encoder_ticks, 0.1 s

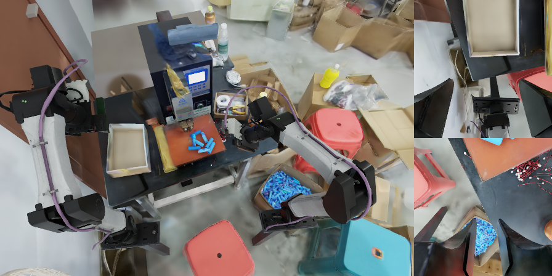R joints 22 76 61 -47 -26 -54, 261 -143 153, 23 56 -80, 97 -18 15, 28. L joints 12 85 110 -86 4 10, 276 353 317, 50 3 -87, 2 -100 -2, 87. Camera -150 12 887, 53 -4 -85, -10 -100 -2
2298,2912,2743,1508,1757,1437,28,2185,3013,3304,1068,2097,2162,87

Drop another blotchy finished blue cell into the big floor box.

2366,2953,2848,1459,1746,1468,27,2185,3013,3304,1068,2097,2162,87
